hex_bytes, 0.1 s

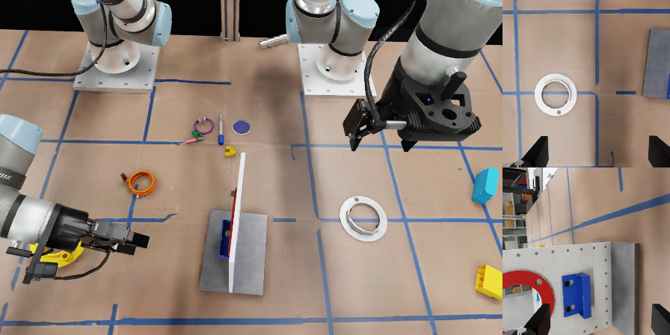R -178 649 178, 87 49 -9, -49 87 8, 88. L 247 460 306, 0 100 -7, -100 0 -2, 88. Camera 814, 5 87 49, 100 -6 0

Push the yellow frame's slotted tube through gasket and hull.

8358C078F77183B93F000800800800800800800000
